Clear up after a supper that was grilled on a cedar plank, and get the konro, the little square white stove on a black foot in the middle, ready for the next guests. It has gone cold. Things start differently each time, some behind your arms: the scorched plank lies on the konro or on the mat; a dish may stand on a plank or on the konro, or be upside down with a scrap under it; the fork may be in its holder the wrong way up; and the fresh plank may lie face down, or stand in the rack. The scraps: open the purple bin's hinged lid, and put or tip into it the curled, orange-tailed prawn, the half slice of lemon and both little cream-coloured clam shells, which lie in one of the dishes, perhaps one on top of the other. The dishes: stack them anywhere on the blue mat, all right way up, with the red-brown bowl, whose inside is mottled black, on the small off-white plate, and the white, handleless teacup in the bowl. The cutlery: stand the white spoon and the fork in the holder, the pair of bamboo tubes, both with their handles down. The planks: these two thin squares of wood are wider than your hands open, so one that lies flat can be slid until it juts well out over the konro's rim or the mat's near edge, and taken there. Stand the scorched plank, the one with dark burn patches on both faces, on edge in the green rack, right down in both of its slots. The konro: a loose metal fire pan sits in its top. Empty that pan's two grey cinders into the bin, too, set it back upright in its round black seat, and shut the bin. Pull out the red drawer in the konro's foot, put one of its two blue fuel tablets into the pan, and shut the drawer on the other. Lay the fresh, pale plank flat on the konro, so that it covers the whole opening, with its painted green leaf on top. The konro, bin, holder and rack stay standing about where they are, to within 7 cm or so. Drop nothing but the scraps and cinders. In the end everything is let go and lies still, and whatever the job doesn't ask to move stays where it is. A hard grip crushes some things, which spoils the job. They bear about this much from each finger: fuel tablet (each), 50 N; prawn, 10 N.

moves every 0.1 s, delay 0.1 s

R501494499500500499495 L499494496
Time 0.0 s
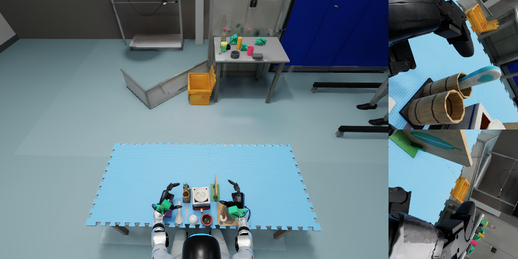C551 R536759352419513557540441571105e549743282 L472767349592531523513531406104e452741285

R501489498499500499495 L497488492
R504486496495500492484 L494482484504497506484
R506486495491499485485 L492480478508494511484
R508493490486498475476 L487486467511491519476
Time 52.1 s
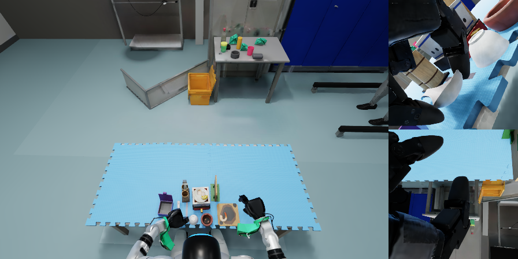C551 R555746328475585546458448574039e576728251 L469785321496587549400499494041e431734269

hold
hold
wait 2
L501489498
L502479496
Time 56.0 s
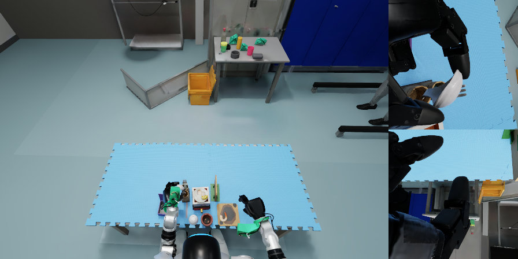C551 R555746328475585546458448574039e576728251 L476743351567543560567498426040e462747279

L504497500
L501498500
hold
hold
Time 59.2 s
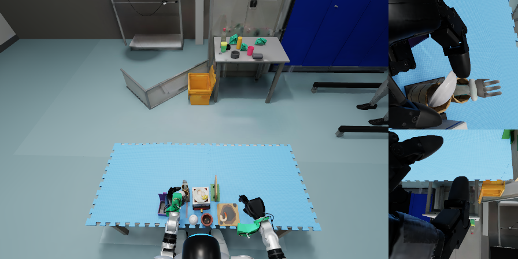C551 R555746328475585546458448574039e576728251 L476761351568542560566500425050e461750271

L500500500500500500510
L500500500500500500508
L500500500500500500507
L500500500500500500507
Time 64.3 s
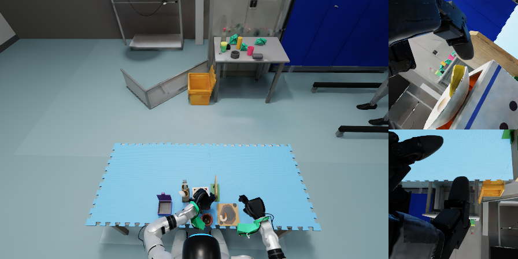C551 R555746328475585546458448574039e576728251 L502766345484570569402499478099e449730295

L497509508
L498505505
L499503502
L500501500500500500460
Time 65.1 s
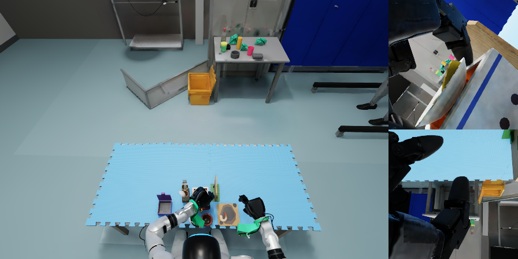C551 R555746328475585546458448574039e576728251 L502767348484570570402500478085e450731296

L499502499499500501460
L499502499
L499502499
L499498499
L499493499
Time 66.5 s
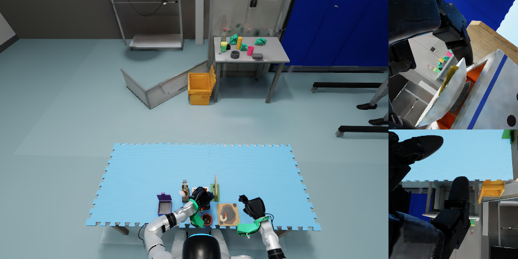C551 R555746328475585546458448574039e576728251 L501765347482571568403497478085e449729296

L502496501
L501498501
hold
hold
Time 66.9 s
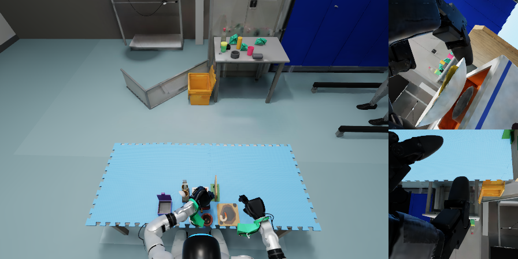C551 R555746328475585546458448574039e576728251 L501764347483571569402498478085e448728296

hold
L498489499
L495479497
L480467486
L467461475500501500490
L457464463
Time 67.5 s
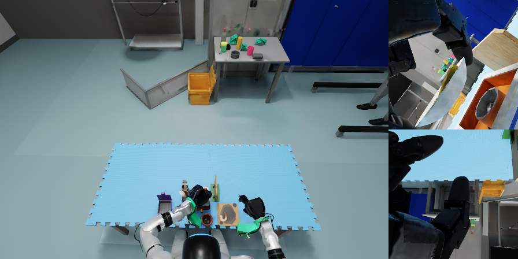C551 R555746328475585546458448574039e576728251 L493754345481570569403497476085e440723293

L456471456499501498490
L454486452499498497490
L455495452500496495490
L460512459500492493490
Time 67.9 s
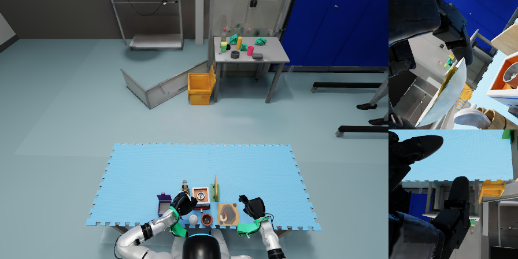C551 R555746328475585546458448574039e576728251 L473749329479572566404498472085e425715278

L464524467500488491490
L477538487501483490490
L485549503499480491490
L495551521499479491490
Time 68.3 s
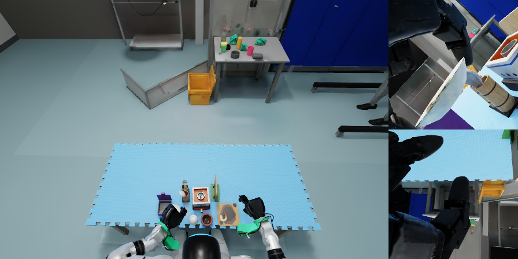C551 R555746328475585546458448574039e576728251 L466760323478575562412512455085e423717269

L495550529496478494490
L492540525496480495490
L485532517495482496490
L485517507494489491490
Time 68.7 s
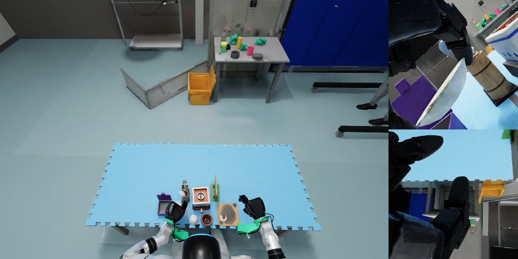C551 R555746328475585546458448574039e576728251 L466773332472579554427518434085e429731272

L490506501493496484490
L494500497491500479490
L497498496490501476490
L497497497490501474490
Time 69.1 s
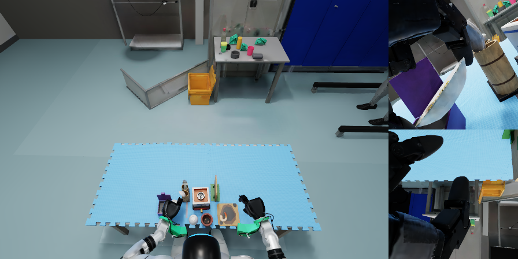C551 R555746328475585546458448574039e576728251 L463773334489588546435529430085e429730271

L495497497491501474490
L493497497491501474490
L493497498490501474490
L491497498490501473490
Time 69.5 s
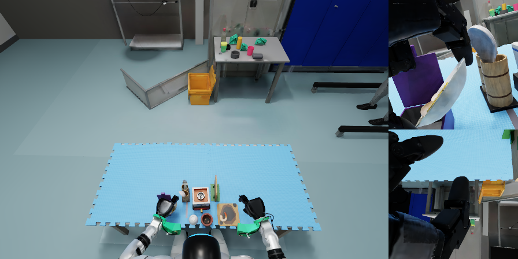C551 R555746328475585546458448574039e576728251 L462771334517591538446541427085e427728270

L491496498490501473490
L489495499491500474490
L489495500491500474490
L488497500491500474490
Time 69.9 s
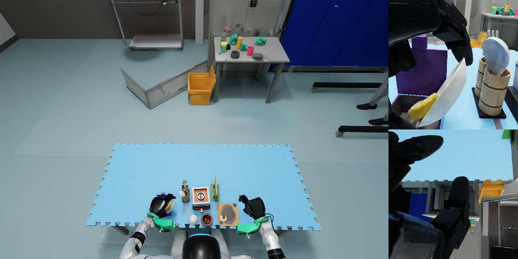C551 R555746328475585546458448574039e576728251 L459769335545584528459548422085e428728272

L487498499491500474490
L487499498493500479490
L487499497494500484490
L490501496496499491490
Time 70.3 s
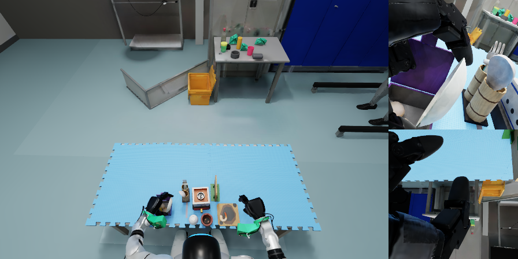C551 R555746328475585546458448574039e576728251 L457768336567571521472551419085e432732276

L492502496497499496490
L495502496
L497503496
L497502497
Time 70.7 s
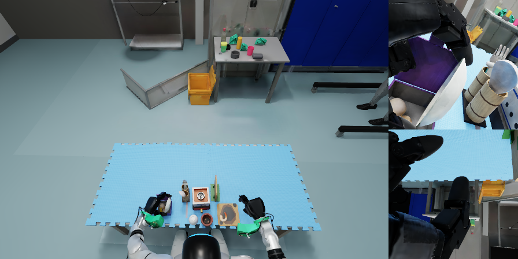C551 R555746328475585546458448574039e576728251 L456768336569569521474550418085e433733278

L498502497
L498502497
L499503497
L499502498
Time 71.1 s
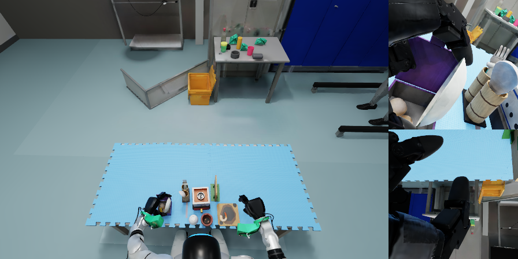C551 R555746328475585546458448574039e576728251 L456768335569569521475550417085e433733278

L499501499
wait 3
L499502501501502502490
L499503503501505503490
L501504502502505508490
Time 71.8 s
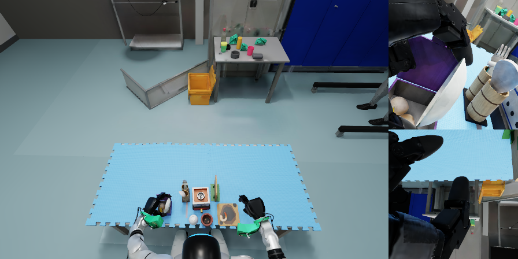C551 R555746328475585546458448574039e576728251 L455768336569570520473551418085e433732278

L503505499502504512490
L508506497505503521490
L515506498508502528490
L515505498510501527490
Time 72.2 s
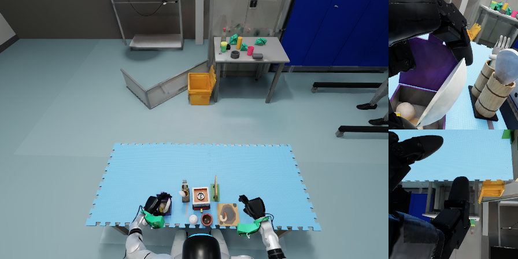C551 R555746328475585546458448574039e576728251 L456771334552583521459546421085e430730277

L514501501510501522490
L512493495512505518490
L511485487514509517490
L519477479517513519490
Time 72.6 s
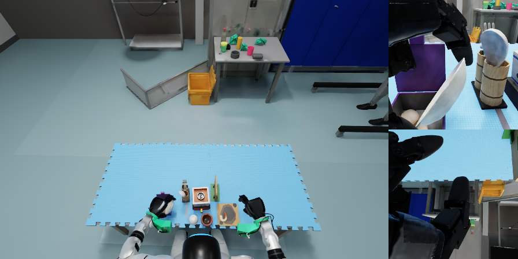C551 R555746328475585546458448574039e576728251 L459770331532590528444542429085e426725271

L527470477518515521490
L536474484518514525490
L541482490516512528490
L536503500512505530490
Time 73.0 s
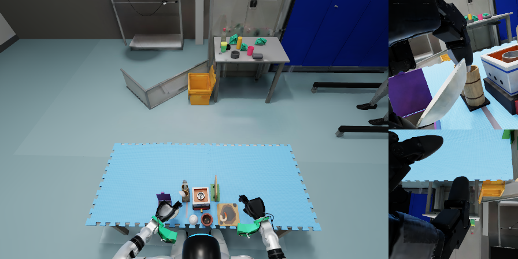C551 R555746328475585546458448574039e576728251 L470764324512592538422533447085e424723268

L528518508509499531490
L507532512505490529490
L488540511504484526490
L479537508503483520490
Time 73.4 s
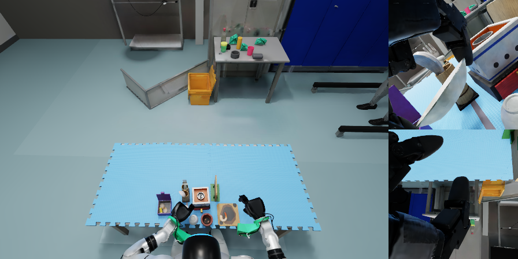C551 R555746328475585546458448574039e576728251 L475775326479589540419507442085e431732273

L482530506504485514490
L489523503504491508490
L497519502504496504490
L501512502504500501490
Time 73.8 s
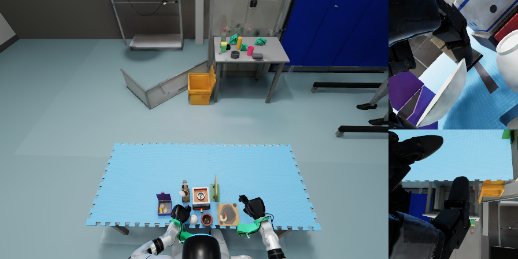C551 R555746328475585546458448574039e576728251 L470785326463585537427497432085e436738272

L503508502504501500490
L503503502504501500490
L504499502503501500490
L504498501
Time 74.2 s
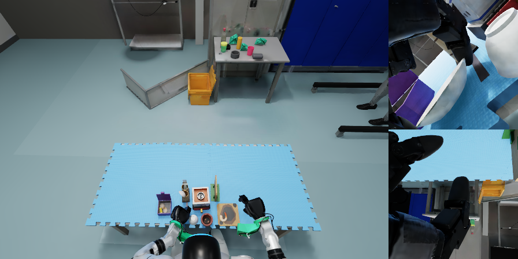C551 R555746328475585546458448574039e576728251 L470788326463585538427498432085e437740272

L504497501
L504497501
L504497501
L503497501
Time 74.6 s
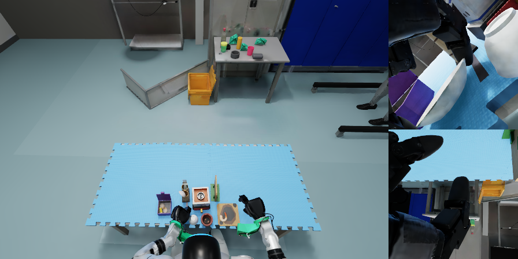C551 R555746328475585546458448574039e576728251 L471788326463584539426498432085e438740272

L503498501
L502498500
hold
hold
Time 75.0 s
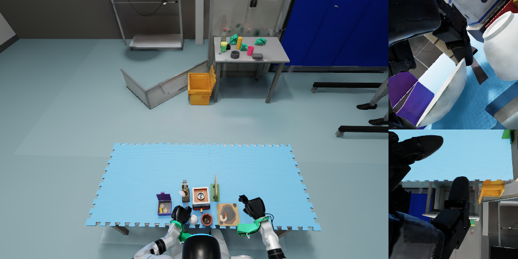C551 R555746328475585546458448574039e576728251 L471788326463584540426499433085e438740272

hold
hold
L500500500500500500522
L500500501500500500522
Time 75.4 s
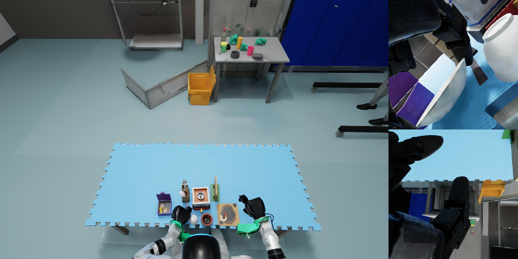C551 R555746328475585546458448574039e576728251 L471787326463584540426499433085e438740272

L500500500500500500518
L500500500500500500511
L500500500500500500508
L500500500500500500506
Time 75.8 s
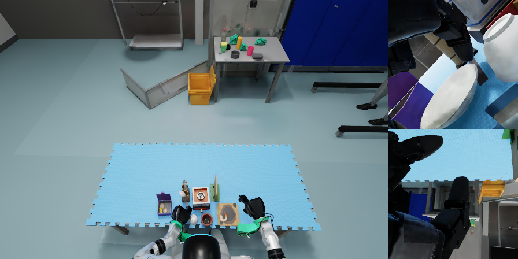C551 R555746328475585546458448574039e576728251 L471787326463584540426499433096e438740272

L500500500500500500505
L500500500500500500505
L500500500500500500505
L504492496
L508484492
L511473487499499498495
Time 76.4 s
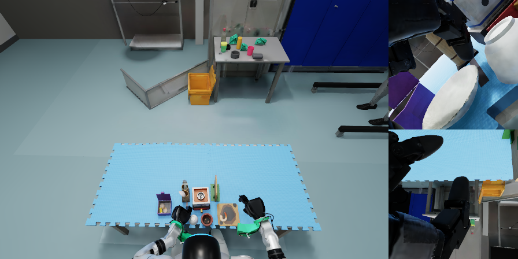C551 R555746328475585546458448574039e576728251 L472785326463584540426499432097e437739272

L512468485498497496495
L516457482496493492485
L519449481494490488486
L522445492492489485477
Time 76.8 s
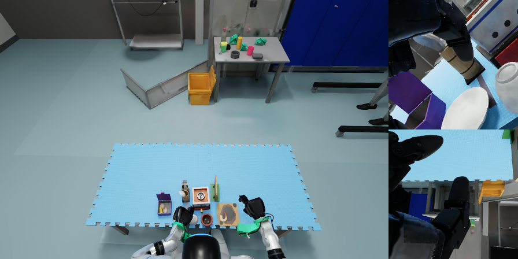C551 R555746328475585546458448574039e576728251 L477772319466588532431500427088e437738273

L525445504490489483482
L529457525488493485476
L531472537485497487483
L531492548485503491484
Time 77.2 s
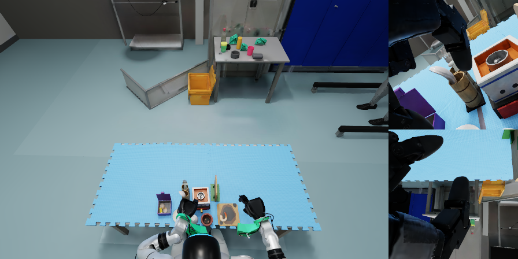C551 R555746328475585546458448574039e576728251 L489754327481596520438505421060e444737283

L531504551486506493491
L528516548489509494500
L526522542492511494500
L516522528494509496500
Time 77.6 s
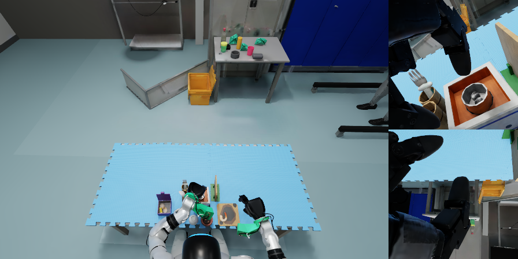C551 R555746328475585546458448574039e576728251 L500758344489599510430500428052e453734295

L509519516496507497500
L504509507498503497500
L503501504499502497500
L503496503
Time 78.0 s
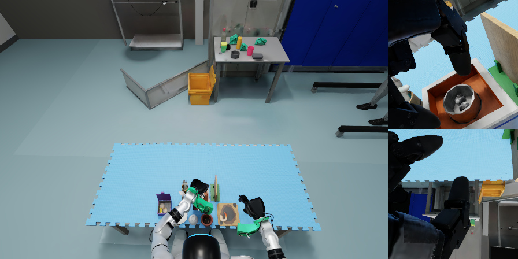C551 R555746328475585546458448574039e576728251 L501764347491599506427498432052e457732297

L503495502
L503494503
L503494503
L502496502
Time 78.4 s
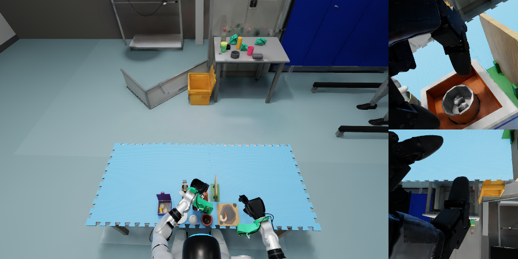C551 R555746328475585546458448574039e576728251 L502763348493600507426499432052e457732297

L501498501
L501498500
hold
hold
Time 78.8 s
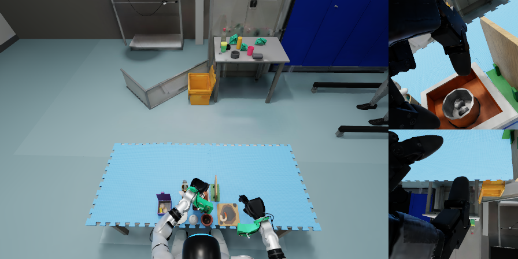C551 R555746328475585546458448574039e576728251 L502763348493600507426500433052e457732297

hold
L501505500
L500511501
L499517501
L499520499
L499519499
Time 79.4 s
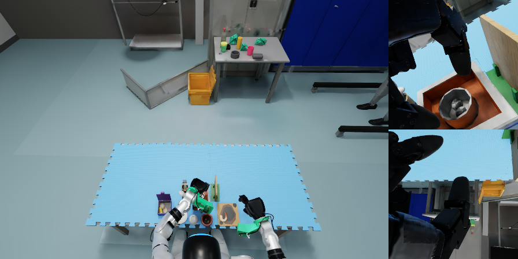C551 R555746328475585546458448574039e576728251 L502766349495600507427501432052e458732297

L499516499
L498511498
L498508498
L499505498500500502460
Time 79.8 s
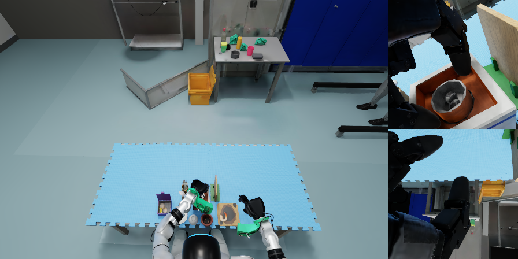C551 R555746328475585546458448574039e576728251 L502769349495600507427501432052e459733297

L499505498500500502460
L499504498500500502464
L500504498500501501465
L499504498499501501465
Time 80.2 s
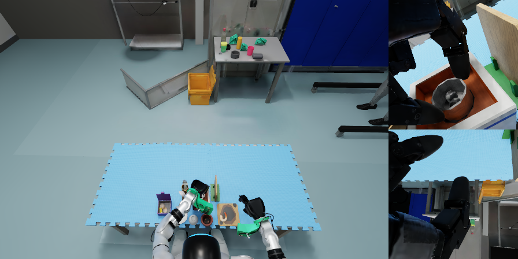C551 R555746328475585546458448574039e576728251 L502769349494600507427501432039e459733297

L499504498499500501465
L499503498
L499503498
L499503498
L499503498
L499503498
L499503498
L499503498
L499503498
L499492498
L499482498
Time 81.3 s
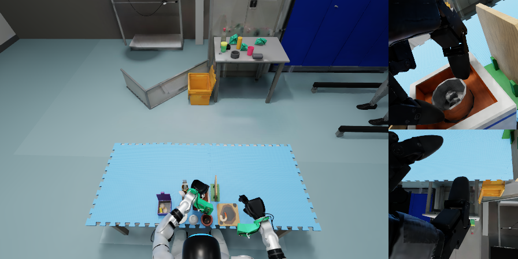C551 R555746328475585546458448574040e576728251 L502769349493600507427500432039e459733297

L498472498500500498490
L497466499500500495490
L487457495501498487490
L477453489500497482490
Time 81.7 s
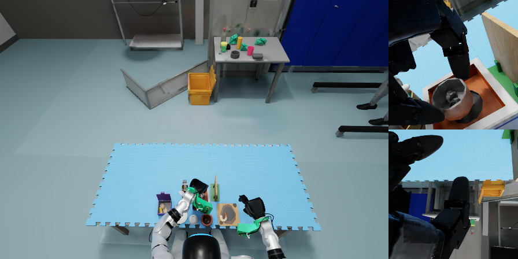C551 R555746328475585546458448574040e576728251 L499761346496600505427500432039e453733295

L468451483502494477490
L467451479503493474490
L464455479504489472490
L463458481505485471490
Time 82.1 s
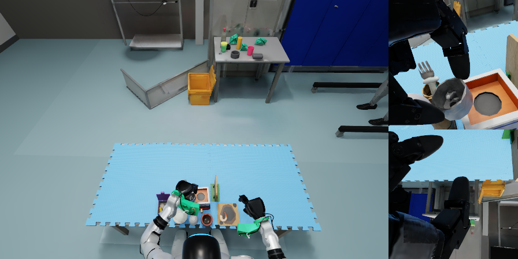C551 R555746328475585546458448574040e576728251 L486749339522597504438517424039e442735285

L463468486505480471490
L463476491504477471490
L465489500502474471490
L467499505501473472490
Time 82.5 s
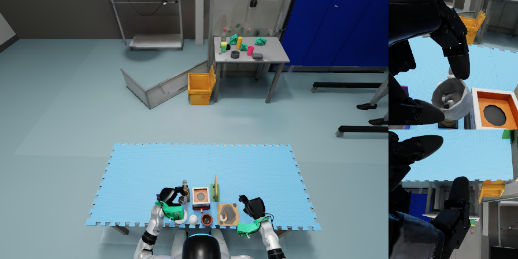C551 R555746328475585546458448574040e576728251 L474743334552584515470534411039e438740271

L469511512499473474490
L470520517497473476490
L471525520495475477490
L471527519493476479490
